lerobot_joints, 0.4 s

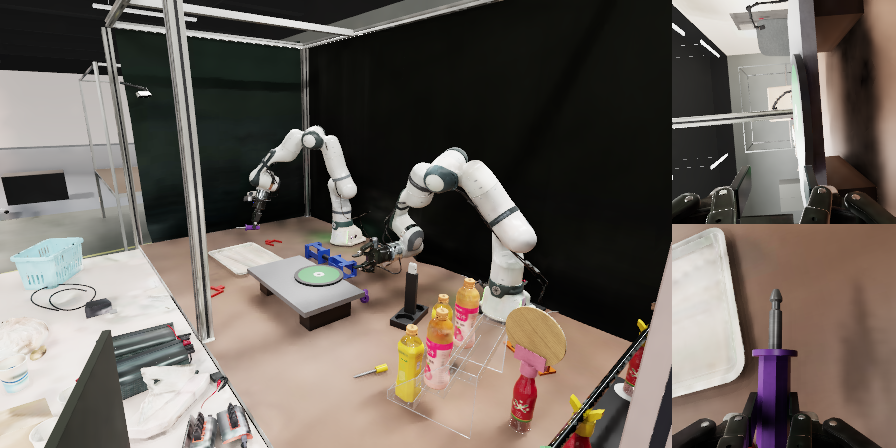R joints -13 16 -34 -133 59 141 -83, 413 -875 93, 40 17 -90, -16 -95 -26, 28. L joints -44 37 -37 -132 117 79 -63, 343 42 146, 99 -10 -4, -4 6 -100, 47. Camera 1284 1222 755, -56 -78 -28, -82 58 0
{"right_j1.pos": -13.1, "right_j2.pos": 15.8, "right_j3.pos": -34.0, "right_j4.pos": -133.0, "right_j5.pos": 59.3, "right_j6.pos": 141.1, "right_j7.pos": -83.5, "right_grip.pos": 32, "left_j1.pos": -44.2, "left_j2.pos": 37.4, "left_j3.pos": -36.8, "left_j4.pos": -131.7, "left_j5.pos": 117.1, "left_j6.pos": 79.3, "left_j7.pos": -62.9, "left_grip.pos": 54}

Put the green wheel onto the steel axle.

{"right_j1.pos": -13.1, "right_j2.pos": 15.8, "right_j3.pos": -34.0, "right_j4.pos": -133.0, "right_j5.pos": 59.3, "right_j6.pos": 141.1, "right_j7.pos": -83.5, "right_grip.pos": 0, "left_j1.pos": -46.7, "left_j2.pos": 43.0, "left_j3.pos": -33.9, "left_j4.pos": -128.9, "left_j5.pos": 122.2, "left_j6.pos": 76.6, "left_j7.pos": -67.2, "left_grip.pos": 54}
